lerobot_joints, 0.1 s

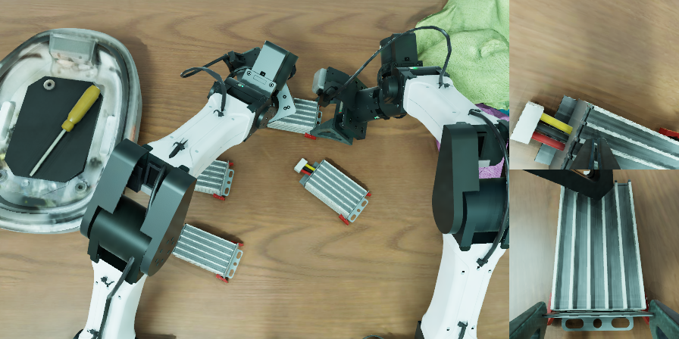R joints 4 129 86 -34 -44 -68, 446 -104 31, 13 71 -69, 98 -20 -3, 64. L joints -32 126 91 -26 -3 -48, 464 -11 46, 47 -19 -86, 24 -91 33, 3. Camera 30 27 906, 33 -1 -94, 0 -100 1
{"right_j1.pos": 4.3, "right_j2.pos": 128.6, "right_j3.pos": 86.5, "right_j4.pos": -34.0, "right_j5.pos": -44.5, "right_j6.pos": -68.3, "right_grip.pos": 71, "left_j1.pos": -31.6, "left_j2.pos": 126.0, "left_j3.pos": 91.0, "left_j4.pos": -25.5, "left_j5.pos": -3.5, "left_j6.pos": -47.6, "left_grip.pos": 3}

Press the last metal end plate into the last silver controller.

{"right_j1.pos": 5.1, "right_j2.pos": 128.9, "right_j3.pos": 86.4, "right_j4.pos": -33.3, "right_j5.pos": -44.7, "right_j6.pos": -68.8, "right_grip.pos": 67, "left_j1.pos": -32.1, "left_j2.pos": 126.5, "left_j3.pos": 90.5, "left_j4.pos": -25.7, "left_j5.pos": -2.3, "left_j6.pos": -47.1, "left_grip.pos": 4}
